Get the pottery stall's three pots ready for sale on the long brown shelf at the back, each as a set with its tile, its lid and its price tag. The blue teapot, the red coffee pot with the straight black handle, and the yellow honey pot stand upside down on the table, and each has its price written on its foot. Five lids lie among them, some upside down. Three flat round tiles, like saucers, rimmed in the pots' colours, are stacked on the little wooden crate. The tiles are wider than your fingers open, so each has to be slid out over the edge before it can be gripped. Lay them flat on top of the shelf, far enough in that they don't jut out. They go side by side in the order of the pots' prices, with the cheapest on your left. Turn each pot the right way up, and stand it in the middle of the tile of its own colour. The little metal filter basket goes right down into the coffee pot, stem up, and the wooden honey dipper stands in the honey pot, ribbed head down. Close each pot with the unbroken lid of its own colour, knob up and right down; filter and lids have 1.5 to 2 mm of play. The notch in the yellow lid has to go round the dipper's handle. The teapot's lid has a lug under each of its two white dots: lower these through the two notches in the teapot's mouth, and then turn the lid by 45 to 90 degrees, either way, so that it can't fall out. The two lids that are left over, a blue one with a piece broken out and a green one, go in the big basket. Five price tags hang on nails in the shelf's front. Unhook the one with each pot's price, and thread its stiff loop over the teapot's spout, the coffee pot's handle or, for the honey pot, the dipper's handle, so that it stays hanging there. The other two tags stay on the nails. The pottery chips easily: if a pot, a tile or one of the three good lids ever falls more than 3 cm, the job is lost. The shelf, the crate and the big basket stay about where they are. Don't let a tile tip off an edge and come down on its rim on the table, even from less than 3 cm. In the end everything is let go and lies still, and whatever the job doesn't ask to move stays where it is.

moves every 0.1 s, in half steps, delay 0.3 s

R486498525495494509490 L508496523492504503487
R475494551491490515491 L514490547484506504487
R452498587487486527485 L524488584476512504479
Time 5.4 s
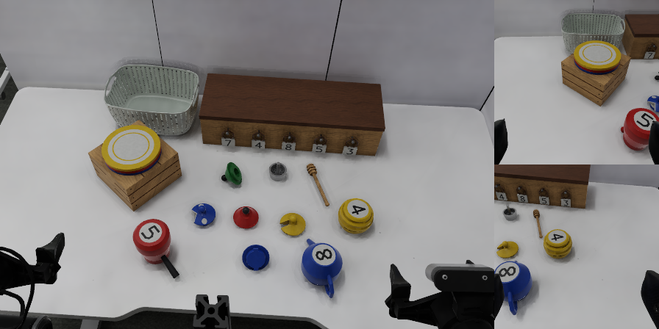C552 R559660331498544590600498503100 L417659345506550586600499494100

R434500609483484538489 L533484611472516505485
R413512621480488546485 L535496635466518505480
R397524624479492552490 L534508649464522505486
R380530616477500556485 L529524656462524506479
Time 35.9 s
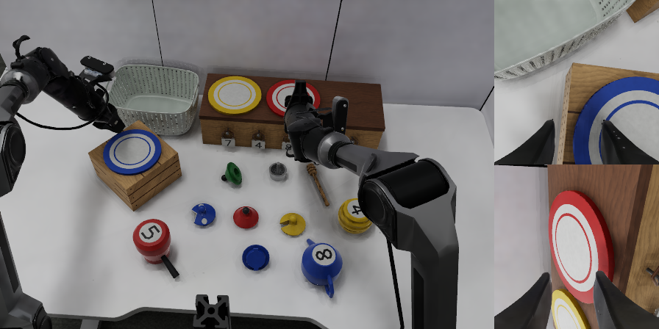C552 R522681439506551586498586449030 L428694428532592523579488440031

R493502495
R496502496
hold
hold
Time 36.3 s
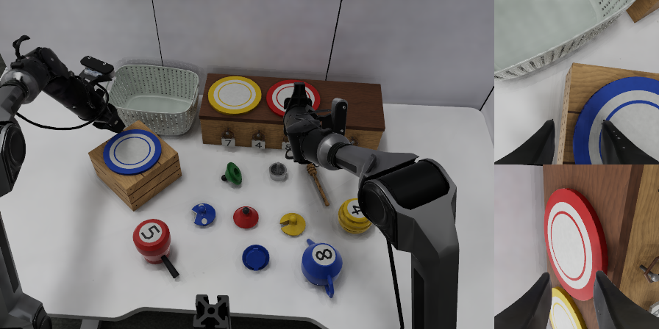C552 R521681438505552585498586448030 L428694428532592523579488440031

hold
hold
hold
hold
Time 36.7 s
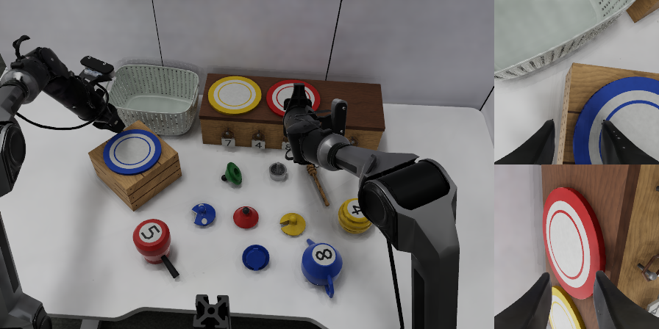C552 R521682438505552585499585448030 L428694428532592523579488440031

hold
R479494488504496502500 L502510498
R456488476508492501500 L506520495
R427484453514488501500 L507528493
R414482438518486498500 L508534495
R402484421524482500506 L510532497
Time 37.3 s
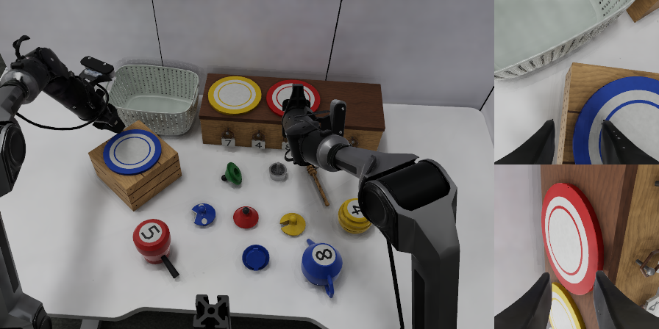C552 R519681436503552586499586448030 L428694427531592523579488440031

R395486412530480499506 L512530499504502498500
R385490410534472503505 L510522499
R377494413537466507500 L508514501
R372502424535460511500 L515510493
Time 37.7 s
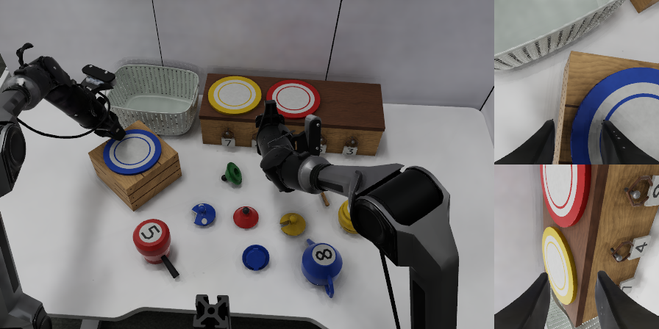C552 R500680422492543590504590458035 L428699426531592523580488441031

R371516430531456511500 L525510484
R373530436525454510500 L532510477
R378538441519454510500 L536510473
R393542450513458509500 L535510471
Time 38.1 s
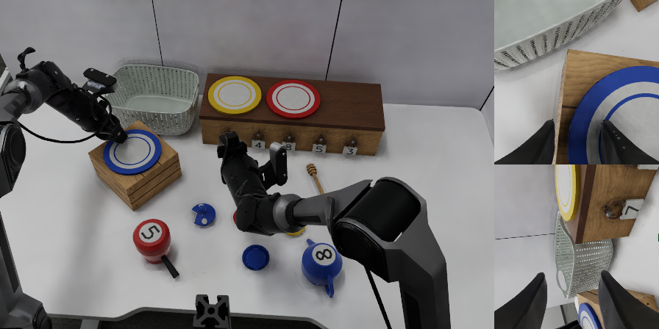C552 R479679407470525592507597476037 L429700425531592524580488441031

R404540457511462507500 L535510469
R425528471509472507500 L533510469
R444520479509478505500 L531510471
R467508491507488505500 L524510480
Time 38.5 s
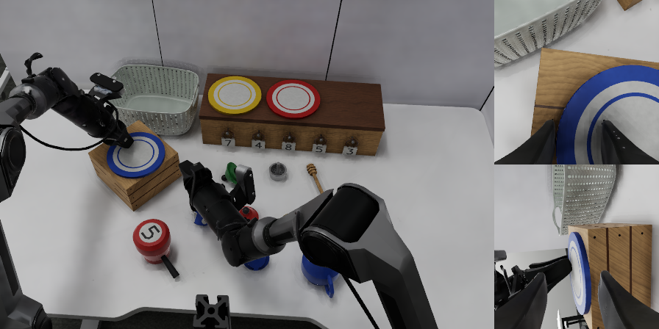C552 R461688396447519583509598484037 L433700421531592525579489440031

R482500498507494505500 L517510488
R490494503504498504500 L511510493
R494494503 L509508493
R494494505 L509508493
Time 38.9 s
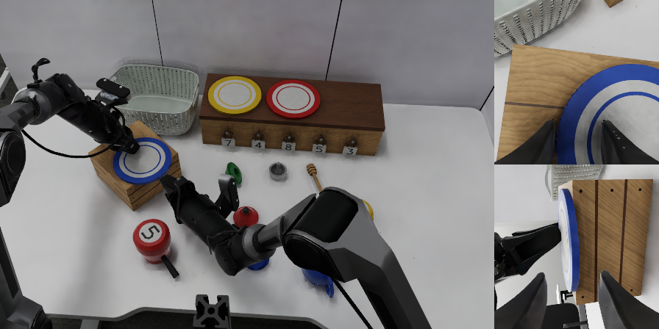C552 R454691393439517578509599486037 L436700418531592525579489440031

R494496505 L509510493
R496496502 L508508495
L506508495
L504508496
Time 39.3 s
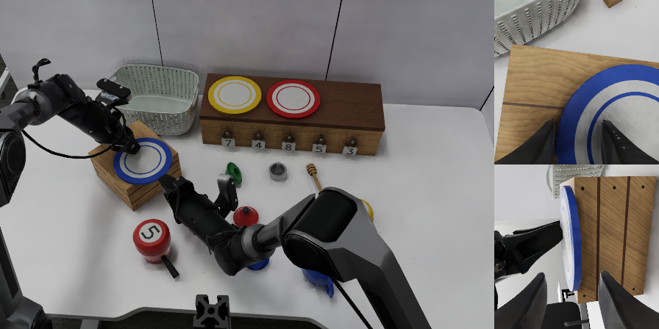C552 R454690393439516578509599487037 L437700418532592525579489440031

L502508496
L502506498
L502506498
L502506498
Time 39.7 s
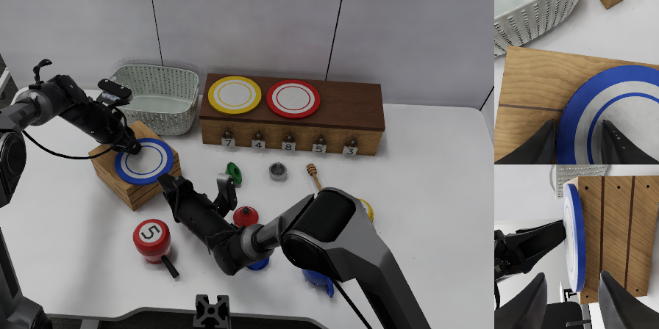C552 R454690393439515578508599487037 L437700418532591525579489440031

L502506498
R495502513 L498494500
R490504525 L492484503
R483508534 L476474522
R481514538 L461464538
R491516531 L461464538
R493514527 L454468541
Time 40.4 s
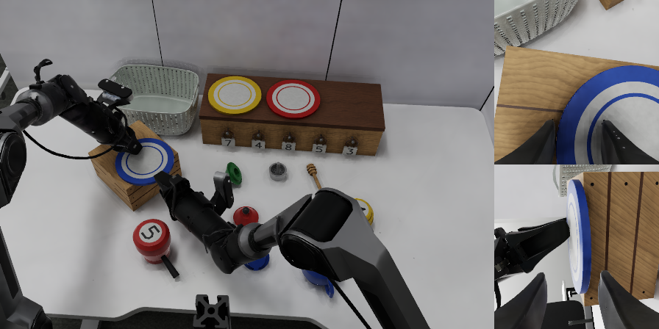C552 R451689395438513577507599489037 L438700418532592524579488440031

R492512525 L454474541504498504500
R490510523 L454478541504498504500
R496510518 L461478532506498503500
R496512518 L472478521506498501500
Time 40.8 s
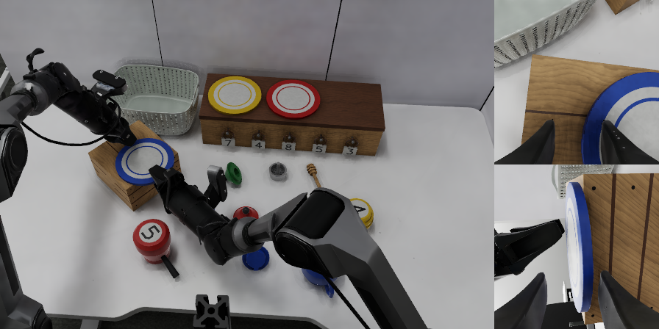C552 R448691399438513577507599489037 L434698422533592522579486440031

R496510520500502496500 L479478514506500501500
R498510518 L483478512506500501500
R503508512 L483478514506500501500
R507508509 L483478514506500501500
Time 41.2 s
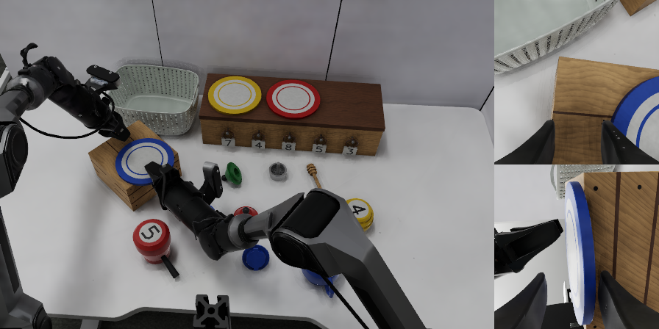C552 R446691402438513577506599488037 L430698425532592521579486440031

R507502507 L485482511506500501500
R507496507 L490488505
R507494507 L496492502
R507488507 L498494502
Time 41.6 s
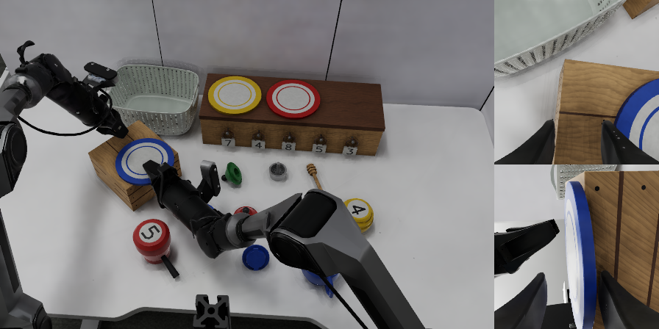C552 R445691402438513577507599489037 L429696427532592523579487441031

R507480507 L500494502
R507478509 L500494500
R507480509498504500463 L500496500
R509486507498504500463
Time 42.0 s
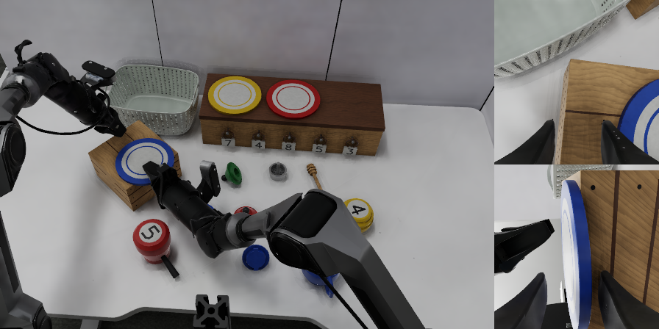C552 R445692402438514577508599489037 L428696427532592523579488440031

R509488507498502500479
R507488507500502500494
R509502505498502498494
R509498507500502498494
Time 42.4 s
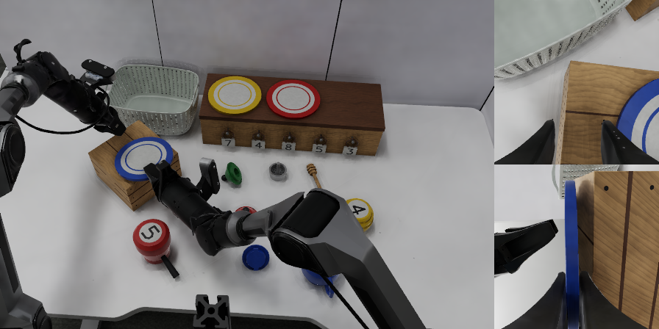C552 R445689403438513577507599489007 L428695427532592524579488440031

R509498507
R507498505
R506498503
R504498502
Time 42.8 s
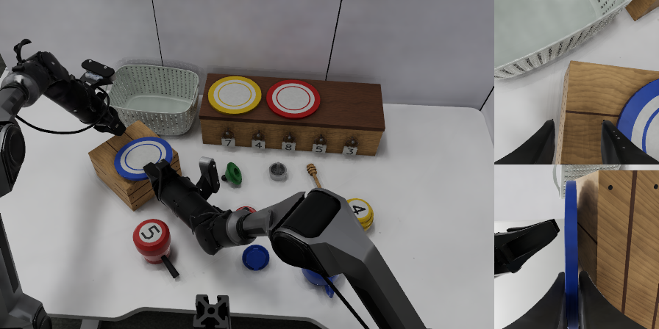C552 R445689403438514577508599489007 L428695427532592524579488440031

hold
hold
hold
hold
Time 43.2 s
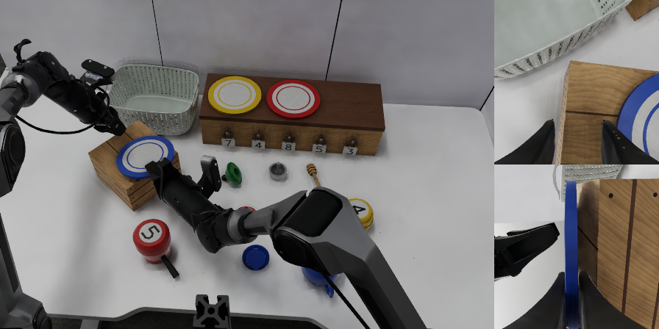C552 R446689403438514577509599488007 L428695427532592524579488440031

R512480497500502502494
R522460494
R545440510500510502494
R563426528500516504494
R591418548500522504494
R610418558499528506494
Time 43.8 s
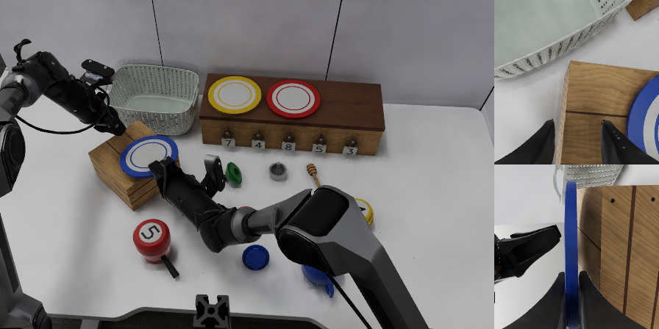C552 R448687403439516578509599487007 L428695427532592524579488440031

R628422558499530506494
R636424555499532508494
R643434551501530508494
R647440548501530508494
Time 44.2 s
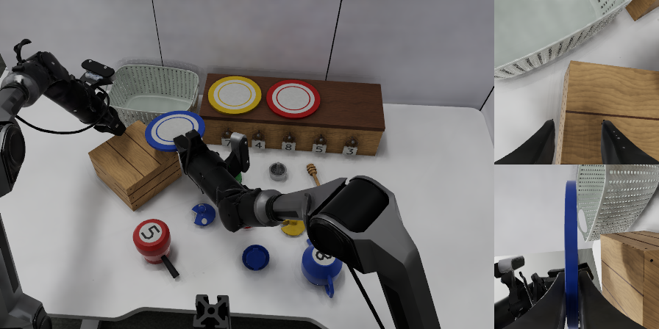C552 R464674411450515585505599485007 L428695427532592524579488440031

R651458548503530506494
R651472548503528506494
R649496550502526504494
R648514552502522500494
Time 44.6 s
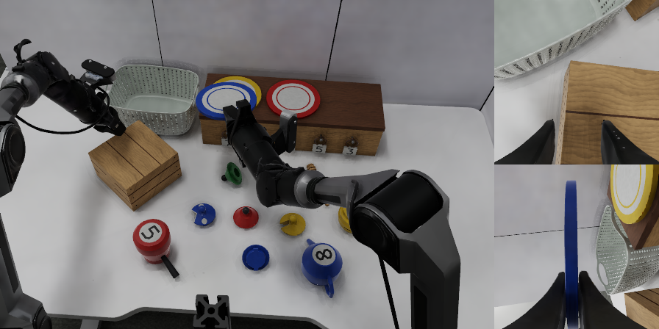C552 R493662421468514594498599485007 L428695427532592524579488440031

R640530553500520496494
R634540554497518494494
R625550550493518493494
R621556547491518493494
